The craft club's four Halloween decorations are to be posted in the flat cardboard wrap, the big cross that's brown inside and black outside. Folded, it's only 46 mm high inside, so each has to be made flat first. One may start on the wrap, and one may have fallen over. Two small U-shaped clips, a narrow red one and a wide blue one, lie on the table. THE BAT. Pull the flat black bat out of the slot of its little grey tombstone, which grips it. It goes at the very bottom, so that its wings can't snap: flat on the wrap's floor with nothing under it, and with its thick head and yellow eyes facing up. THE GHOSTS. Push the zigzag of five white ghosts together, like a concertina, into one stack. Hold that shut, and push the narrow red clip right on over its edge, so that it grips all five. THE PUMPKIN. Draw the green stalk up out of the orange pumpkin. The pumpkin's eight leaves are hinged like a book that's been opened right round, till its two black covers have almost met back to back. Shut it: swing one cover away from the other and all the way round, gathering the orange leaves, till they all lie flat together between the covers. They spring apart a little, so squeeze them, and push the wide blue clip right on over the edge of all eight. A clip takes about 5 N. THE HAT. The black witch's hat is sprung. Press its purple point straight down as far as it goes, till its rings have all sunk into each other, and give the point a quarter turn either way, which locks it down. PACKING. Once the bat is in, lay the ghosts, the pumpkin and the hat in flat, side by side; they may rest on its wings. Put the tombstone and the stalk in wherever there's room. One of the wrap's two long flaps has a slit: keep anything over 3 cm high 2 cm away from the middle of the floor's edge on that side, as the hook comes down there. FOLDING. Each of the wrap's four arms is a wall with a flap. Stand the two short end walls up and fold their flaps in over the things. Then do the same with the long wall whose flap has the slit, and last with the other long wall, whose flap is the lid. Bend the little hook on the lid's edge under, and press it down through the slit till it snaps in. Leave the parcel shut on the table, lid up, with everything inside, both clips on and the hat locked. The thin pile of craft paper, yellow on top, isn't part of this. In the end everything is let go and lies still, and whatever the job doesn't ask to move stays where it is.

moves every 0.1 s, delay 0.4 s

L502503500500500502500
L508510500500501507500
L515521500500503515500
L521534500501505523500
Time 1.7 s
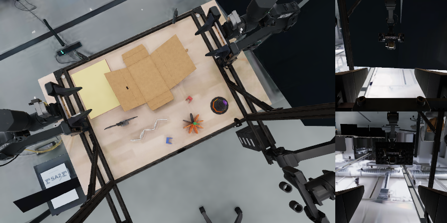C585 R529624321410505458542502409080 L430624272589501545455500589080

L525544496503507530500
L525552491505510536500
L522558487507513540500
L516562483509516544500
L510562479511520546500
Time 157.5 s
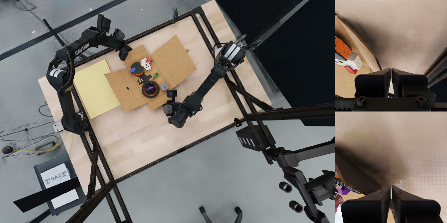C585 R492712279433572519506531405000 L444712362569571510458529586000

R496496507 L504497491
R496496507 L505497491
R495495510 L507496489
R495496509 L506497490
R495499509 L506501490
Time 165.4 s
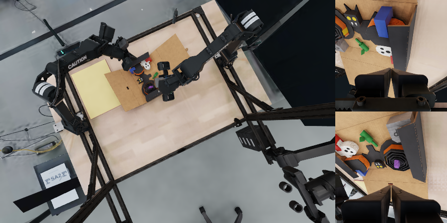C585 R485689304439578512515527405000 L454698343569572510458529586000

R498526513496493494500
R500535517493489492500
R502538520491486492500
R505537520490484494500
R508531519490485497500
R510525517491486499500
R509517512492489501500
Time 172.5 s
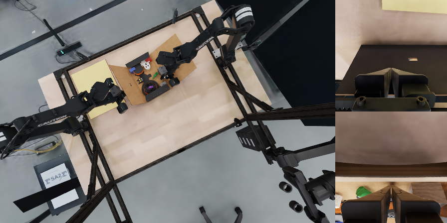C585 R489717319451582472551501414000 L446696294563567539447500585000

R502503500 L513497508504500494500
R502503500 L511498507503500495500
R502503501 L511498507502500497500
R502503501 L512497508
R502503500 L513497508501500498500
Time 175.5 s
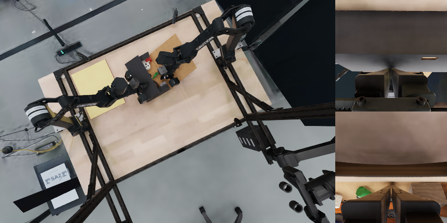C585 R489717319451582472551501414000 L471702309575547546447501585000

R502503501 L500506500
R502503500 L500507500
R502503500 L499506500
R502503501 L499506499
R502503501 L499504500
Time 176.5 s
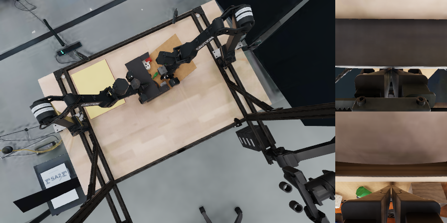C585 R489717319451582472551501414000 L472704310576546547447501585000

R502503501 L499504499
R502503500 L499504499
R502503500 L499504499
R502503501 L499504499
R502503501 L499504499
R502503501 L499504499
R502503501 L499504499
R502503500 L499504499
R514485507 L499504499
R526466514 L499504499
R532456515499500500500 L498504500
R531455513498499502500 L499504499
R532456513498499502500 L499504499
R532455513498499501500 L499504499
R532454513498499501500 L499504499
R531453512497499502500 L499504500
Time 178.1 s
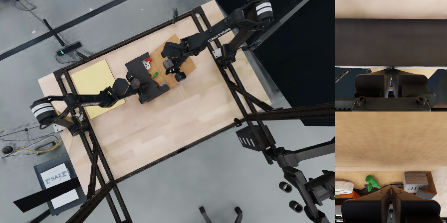C585 R498703324451582471550500414000 L472704310576546547447501585000

R531455512497500502500 L499504499
R531454512 L499503499
R518472507 L498504499
R506491502 L498504499
L499504499
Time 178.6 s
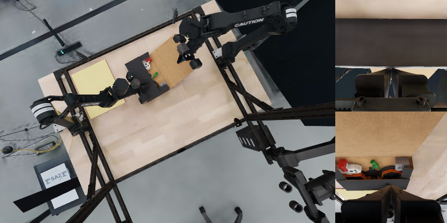C585 R515678331449579467552497414000 L472704310576546547447501585000

L499504499
L499503499
L499503499
L499503500
L499503499
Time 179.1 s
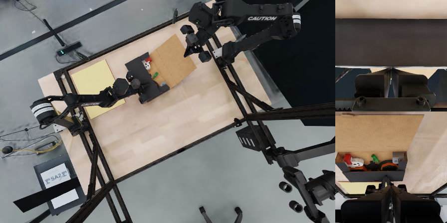C585 R520671333448579466552497415000 L472704310576546547447501585000

R501502502 L499503500
R505507507500499500500 L499503500
R509514514 L499503500
R514520518499498500500 L499503499
R518524520 L499503499
R520525518498498502500 L499504499
R521525517497499504500 L499503499
R520523514497500506500 L499503499
R517521511497501508500 L499503499
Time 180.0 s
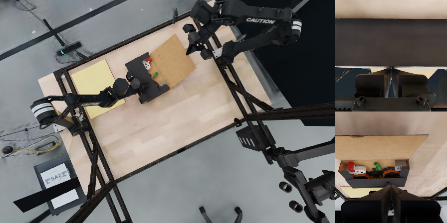C585 R525678340449578464553496415000 L472704310576546547447501585000

R515518508497502509500 L499503499
R511514505498503509500 L499503499
R507510503499503507500 L499503499
R504506502500502504500 L499503499
R501501501 L499503499
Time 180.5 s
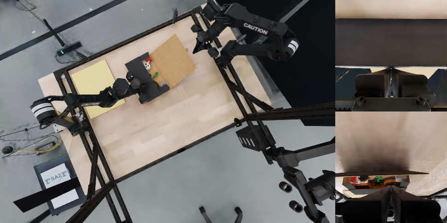C585 R535689347441570461552497415000 L472704310576546547447501585000

L499503499
L499503499
L499503499
L499503499
L499503499
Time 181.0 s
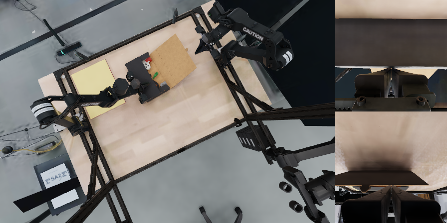C585 R537692347435566462551500414000 L472704310576546547447501585000

L499503499
L499503499
L499503499
R496504498 L499503499
R492508496 L499503499
R491510494 L499503499
R491510494 L499503500
R490510494 L499503499
R490510494 L499503499
R491509494 L499503499
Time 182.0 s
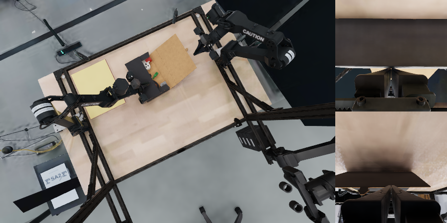C585 R534694346435566462550500414000 L472704310576546547447501585000

R493507495 L499503499
R494504496 L499503499
R492499495 L499503499
R490496494 L499503499
R489494494 L499503499
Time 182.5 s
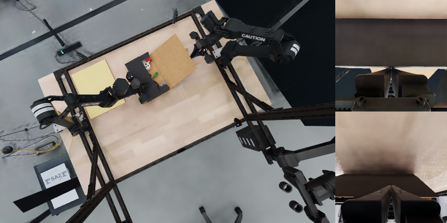C585 R530698343434566463550501413000 L472704310576546547447501585000

R488494493 L499503499
R492496495 L499503499
R491496496499499502500 L499503499
R488496496498499503500 L499503499
R486496495498499504500 L499503499
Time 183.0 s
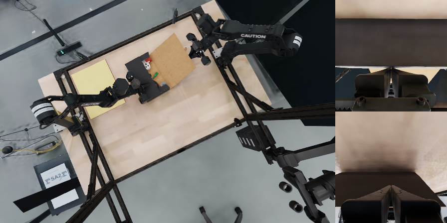C585 R525697341435566463550500414000 L472704310576546547447501585000

R487496495497500503500 L499503499
R487496495498500503500 L499503499
R486496495498500503500 L499503499
R491497497 L499503499
R491499497499500502500 L499503499
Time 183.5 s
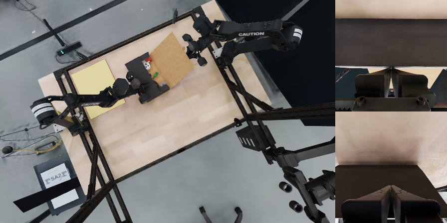C585 R519695339432562460551500414000 L472704310576546547447501585000

R489500496498500503500 L499503499
R486501495498500503500 L499503499
R486501495498500503500 L499503499
R486501495498500503500 L499503499
R486501495498500503500 L499503499
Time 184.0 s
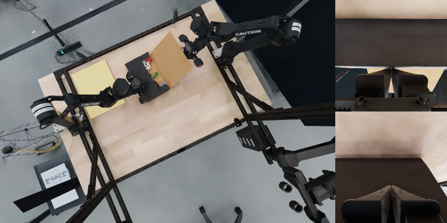C585 R513694336429557459551501414000 L472704310576546547447501585000

R491500497 L499503499
R492501497499500502500 L499503499
R489503497498500503500 L499503499
R486504496498500503500 L499503499
R486503495498500503500 L499503499
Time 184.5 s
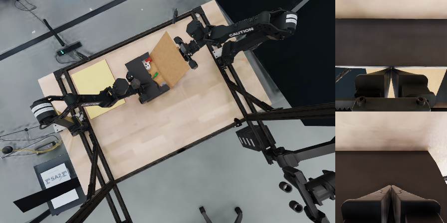C585 R507694334426552457551500414000 L472704310576546547447501585000

R486503495498500503500 L499503499
R486503495499500503500 L499503499
R486505496499500503500 L499503499
R487506496 L499503500
R489506497499499501500 L499503499
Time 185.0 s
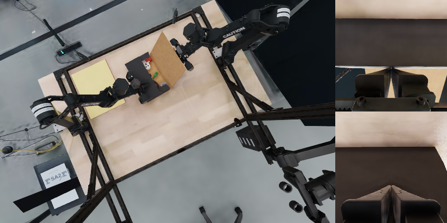C585 R501696332424547456550500414000 L472704310576546547447501585000

R490506497499500501500 L499503499
R491506497499500502500 L499503500
R492505497 L499503499
R493505498 L499504499
R494506498 L499503499
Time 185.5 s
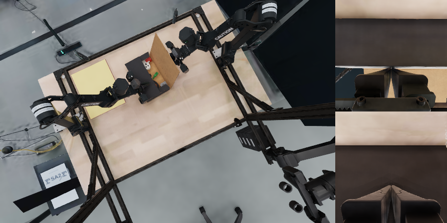C585 R495699331423544455550500414000 L472704310576546547447501585000

R495506499 L499503499
R496505499 L499503499
R496504498 L499503499
R496504498 L499503499
R497504499 L499503499
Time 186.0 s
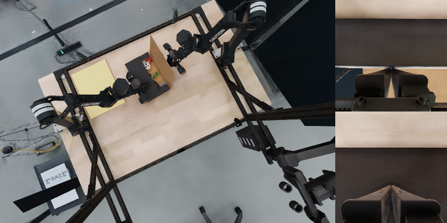C585 R492701330422543455550500414000 L472704310576546547447501585000

R497504499 L499503499
R497504499 L499503499
R497503499 L499503499
R498503499 L499503499
R498504498 L499503499
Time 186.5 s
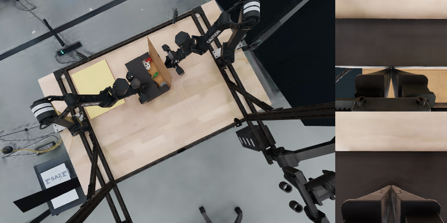C585 R490703329422543455550500414000 L472704310576546547447501585000

R497504498 L499503499
R498505498 L499503499
R498505498 L499503499
R498504499 L499503499
R499502499 L499503499
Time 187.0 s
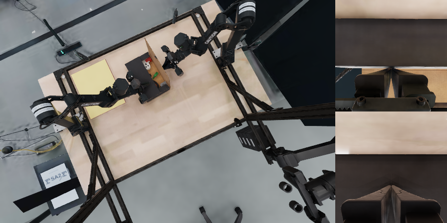C585 R489705329422543455550501414000 L472704310576546547447501585000

L499503499
L499503499
L499503499
L499504499
L499503499
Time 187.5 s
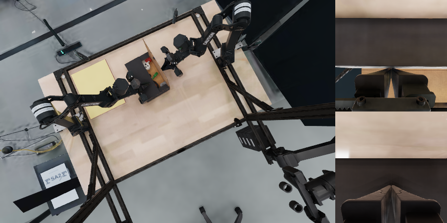C585 R488707329422543455550500414000 L472704310576546547447501585000

L499504499
L499504499
L499503499
L499503499
L499503499
R500478503501500498500 L499503499
R501456506502500496500 L499503499
R499446505502500496500 L499503499
R498446502 L499503499
R496444500501500499500 L499503499
R497444501501500498500 L499503499
R497445501501500497500 L499503499
R497445501 L499503499
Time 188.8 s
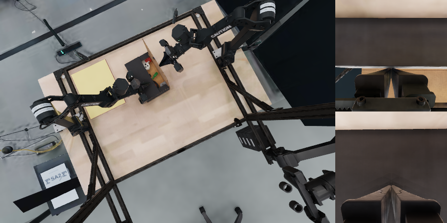C585 R487687330424547456550500414000 L472704310576546547447501585000

R498467500 L499503499
R499489501 L499504499
L499503499
L499503499
L499503499
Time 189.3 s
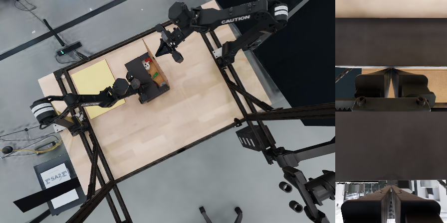C585 R485662331425550456550500413000 L472704310576546547447501585000

L499503499
L499503499
L499503500
L499503499
R495500496 L499503499
R490500493 L499503499
R487499492501500500500 L499503499
R490499494 L499503499
R491500495 L499503499
R491501495 L499503500
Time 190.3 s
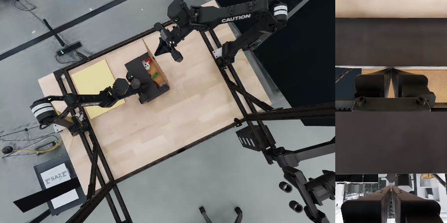C585 R483662329425550456551500414000 L472704310576546547447501585000

R494502496 L499503499
R497502498 L499503499
R498507500 L499503499
R498512500 L499503499
R498513499 L499503499
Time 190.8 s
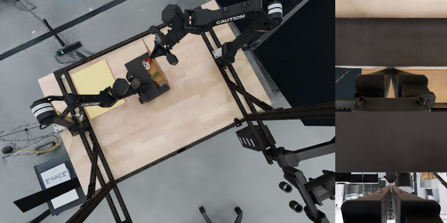C585 R479663326425550457551501414000 L472704310576546547447501585000

R499512500 L499503499
R500509500 L499504500
R500504500 L499503499
L499503499
L499503499
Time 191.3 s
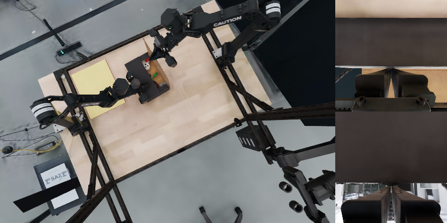C585 R478667326425550457551501414000 L472704310576546547447501585000

L499503499
R502496501 L499503499
R503489502 L499503499
R505491502 L499503499
R505494503 L499503499
R505498503 L499503499
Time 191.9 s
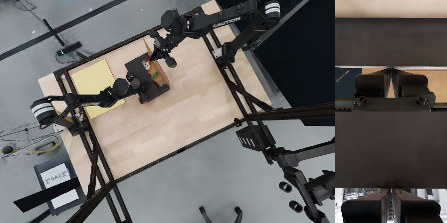C585 R478668326425550457551501414000 L472704310576546547447501585000

R504498503 L499503499
R503499501 L499503500
R503499501 L499503499
R503499502 L499503499
R504498502 L499503499
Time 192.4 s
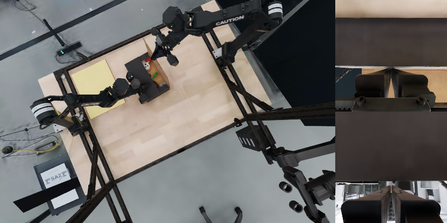C585 R480666327425551457550500413000 L472704310576546547447501585000

R504498503 L499503499
R504498502 L499503499
R504499502 L499503499
R504499502 L499503499
R504498502 L499503499
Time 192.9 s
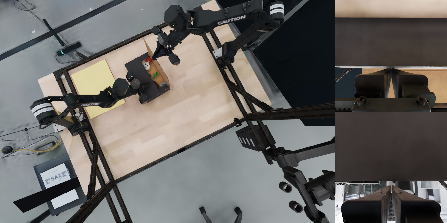C585 R482665328425551457550500413000 L472704310576546547447501585000

R503498502 L499503499
L499503499
L499503500
L499503499
L499503499
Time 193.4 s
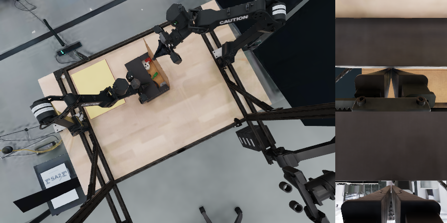C585 R484665330425551457550500413000 L472704310576546547447501585000

L499503499
L499503500
L499503499
L499503499
L499503499
L499503500
L499503500
L499503499
L499503499
R504500502499499502500 L499503499
R507500504498499504500 L499503499
R506502504498500503500 L499503499
R503503502 L499503499
R501509500 L499503499
R500513501 L499503499
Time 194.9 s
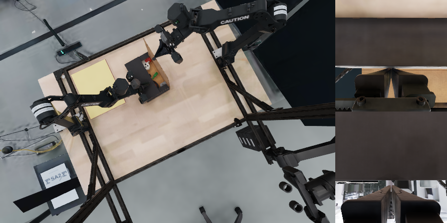C585 R485665330425549456551500414000 L472704310576546547447501585000

R500513500 L499503499
R499510500 L499503499
R498507499 L499503500
R494506497501500498500 L499503499
R490506494502500497500 L499503499
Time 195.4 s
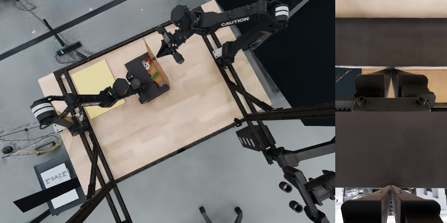C585 R486669331424547455551500414000 L472704310576546547447501585000

R488504494502500497500 L499503500
R488504494502500496500 L499503500
R488505493502500496500 L499503499
R488505493503501496500 L499503499
R488506493503500496500 L499503499
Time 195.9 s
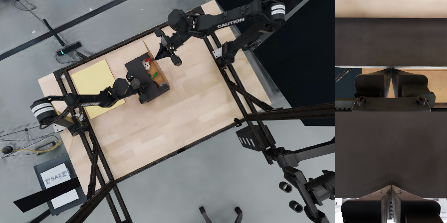C585 R483672329425550456551501414000 L472704310576546547447501585000

R491504496502500497500 L499503500
R491506495502500496500 L498499499499500501514
R490507495502500496500 L498494498500500500506
R488507494502500495500 L498491499
R489509494503500495500 L498490499
